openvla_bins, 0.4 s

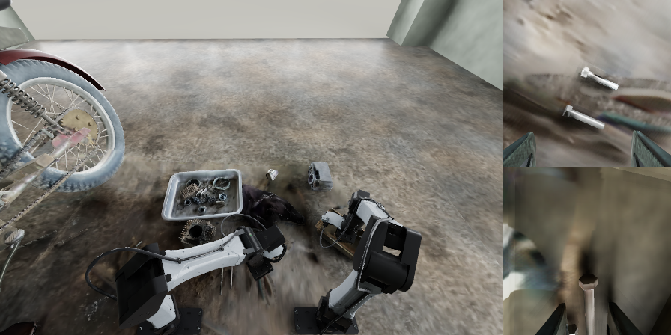R 371 289 819, 0 66 75, 54 -63 55, 28. L 25 342 702, 15 59 79, 47 66 -58, 61. Camera 825, 0 -66 -75

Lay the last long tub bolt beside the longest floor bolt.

128 128 128 129 128 128 0 113 117 117 108 45 19 65
